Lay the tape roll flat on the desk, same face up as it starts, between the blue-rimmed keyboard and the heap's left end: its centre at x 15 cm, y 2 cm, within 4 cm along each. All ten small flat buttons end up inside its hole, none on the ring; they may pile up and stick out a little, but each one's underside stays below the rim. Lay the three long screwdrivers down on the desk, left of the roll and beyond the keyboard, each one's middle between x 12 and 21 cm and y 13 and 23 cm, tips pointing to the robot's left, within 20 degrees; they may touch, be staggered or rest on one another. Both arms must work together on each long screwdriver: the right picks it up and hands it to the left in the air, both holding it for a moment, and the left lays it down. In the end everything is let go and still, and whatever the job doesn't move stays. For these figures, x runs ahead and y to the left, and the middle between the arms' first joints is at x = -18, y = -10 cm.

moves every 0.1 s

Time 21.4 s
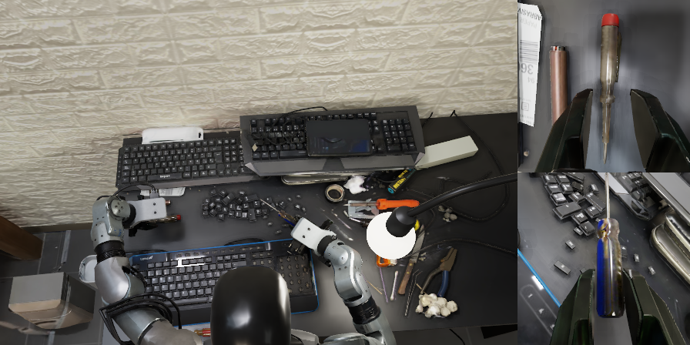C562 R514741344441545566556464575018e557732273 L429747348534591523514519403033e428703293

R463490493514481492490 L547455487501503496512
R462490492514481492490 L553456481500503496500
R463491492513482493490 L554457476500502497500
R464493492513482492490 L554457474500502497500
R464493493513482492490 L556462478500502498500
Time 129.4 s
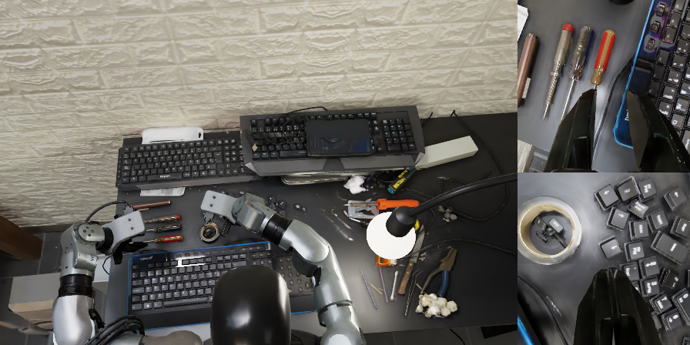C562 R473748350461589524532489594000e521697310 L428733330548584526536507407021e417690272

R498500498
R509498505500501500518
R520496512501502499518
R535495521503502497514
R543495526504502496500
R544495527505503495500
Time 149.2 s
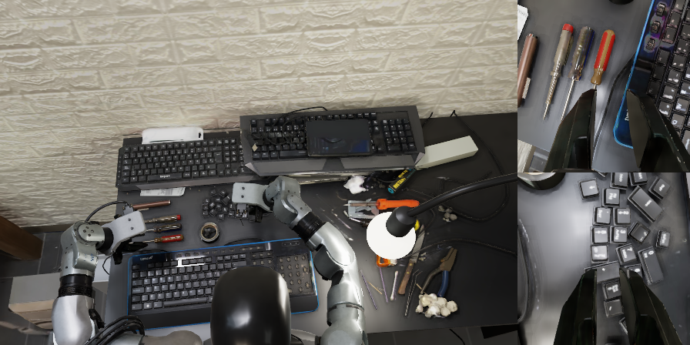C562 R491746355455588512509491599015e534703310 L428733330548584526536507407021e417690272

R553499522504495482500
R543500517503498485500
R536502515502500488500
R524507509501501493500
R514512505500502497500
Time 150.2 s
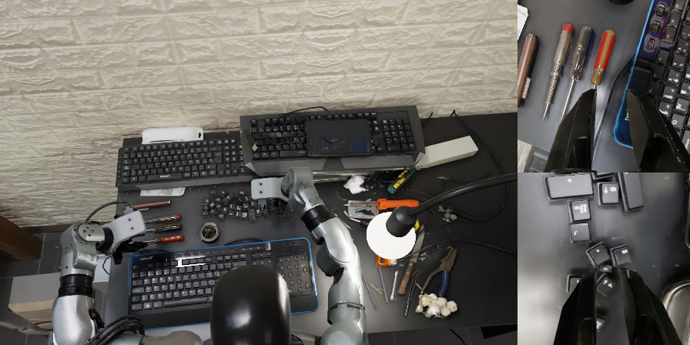C562 R505749361471595514500486599015e534700311 L428733330548584526536507407021e417690272

R504500501
R505500501
R505500501
R505500501
R506501502
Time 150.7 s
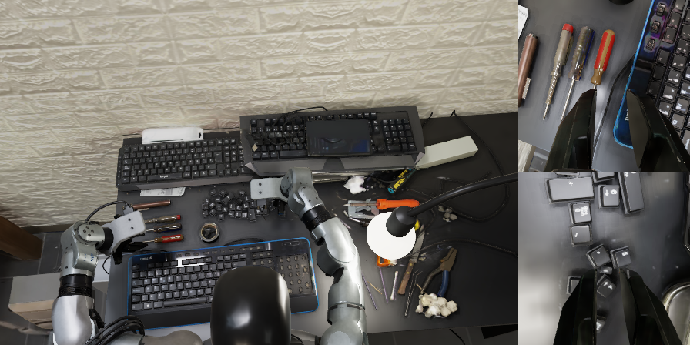C562 R505748361471595514500485599015e534700311 L428733330548584526536507407021e417690272

R506501502
R506501502
R504500501
R504500501
R504500501
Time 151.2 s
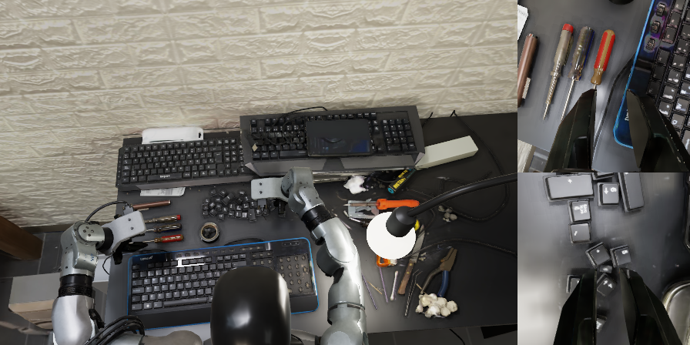C562 R505749361471595514500486599015e534700311 L428733330548584526536507407021e417690272

R505500501
R504500501
R505500501
R506501501
R505501501
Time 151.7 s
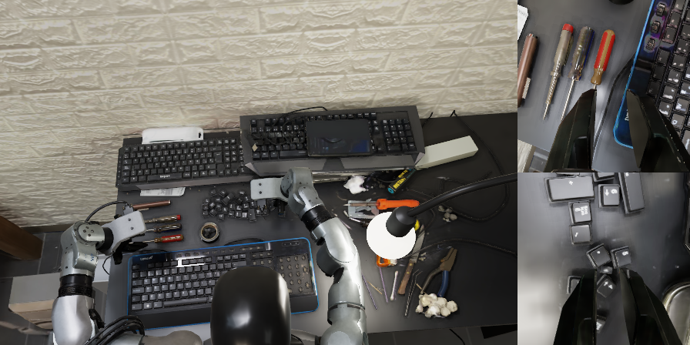C562 R505749361471595514500486599015e534700311 L428733330548584526536507407021e417690272

R505500502
R506500502
R506500502
R505500502
R505500502
R507503503
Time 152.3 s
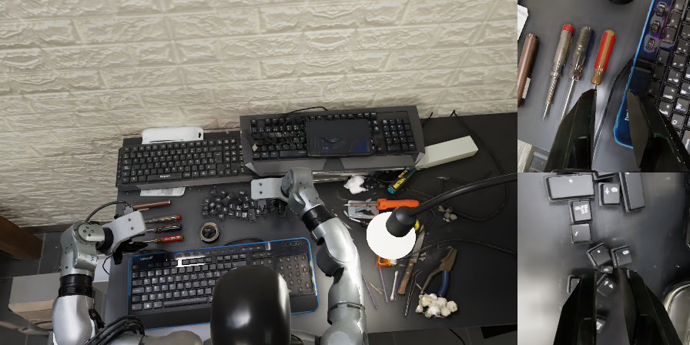C562 R505749361471595514500486599015e534700311 L428733330548584526536507407021e417690272

R508506504500503500500
R509508504500504499500
R509509503500503499500
R509507502500503500500
R507504502
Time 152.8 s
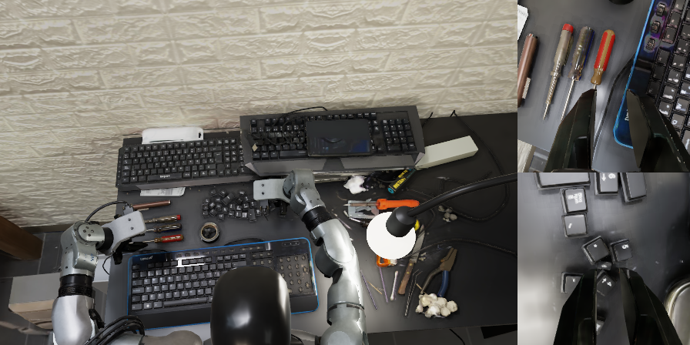C562 R507751362472595515501485599015e533701311 L428733330548584526536507407021e417690272

R505501501
R504500501
R504500501
R506500502
R506500502
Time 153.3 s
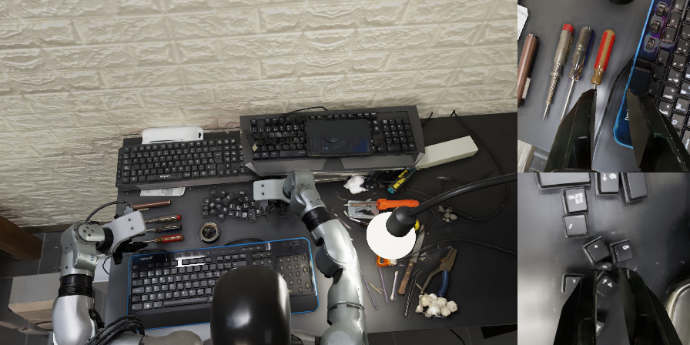C562 R507752362472595515501485599015e533701311 L428733330548584526536507407021e417690272

R506500502
R505500501
R504500501
R504500501
R505500502
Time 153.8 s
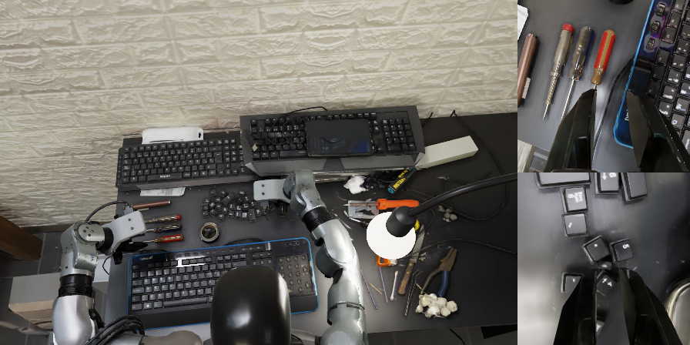C562 R507752362472595515501485599015e534701311 L428733330548584526536507407021e417690272

R505500502
R505500501
R504500501
R504499501
R505500501
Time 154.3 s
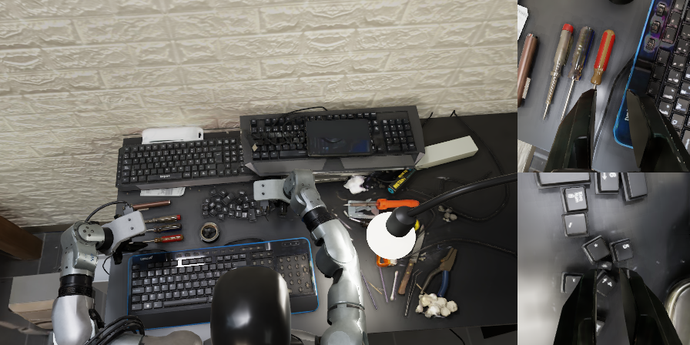C562 R507752362472595515501485599015e534701311 L428733330548584526536507407021e417690272

R505500501
R505500502
R505501502
R506501502
R504499501
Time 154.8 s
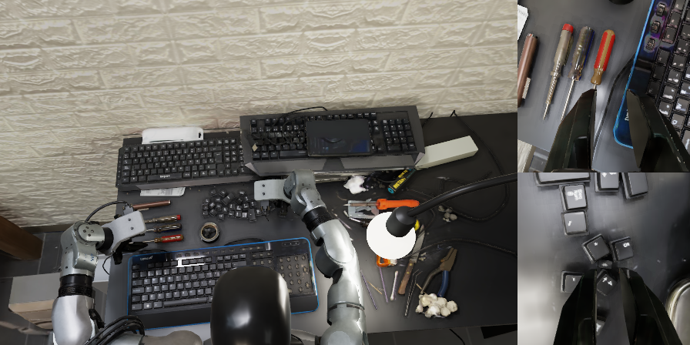C562 R507752362472595515501485599015e533701310 L428733330548584526536507407021e417690272

R504499501
R504499501
R505500501
R505500501
R506500502
